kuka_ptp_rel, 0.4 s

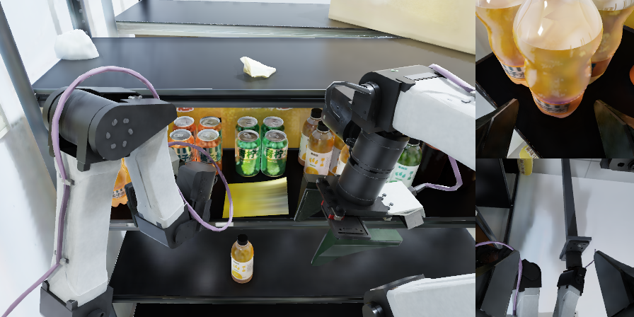R joints 19 59 55 -85 -12 102, 115 -117 457, -5 20 -98, -99 -12 3, 87. L joints -33 112 27 60 -75 -23, 342 200 338, 72 68 -11, 69 -73 -3, 86. Camera -243 1 862, 81 -1 -59, -1 -100 0

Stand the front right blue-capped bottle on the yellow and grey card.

R: GRIP(87.0)
L: PTP_REL {A1 2.02, A2 3.51, A3 1.15, A4 6.14, A5 0.49, A6 3.61}
L: GRIP(86.7)
